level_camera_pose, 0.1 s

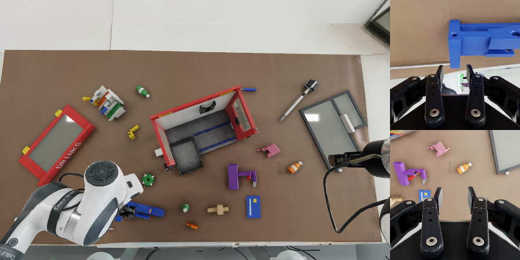R 384 548 5, 1 100 0, 100 -1 6, 39. L -258 795 -182, -17 87 -46, 97 5 -26, 39. Camera 890, 2 99 14, 100 -2 0
R596637251501600500600499506039 L435699204483587454597505474039

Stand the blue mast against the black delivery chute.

R595637251500600500600500506039 L435700203484587454597504475039
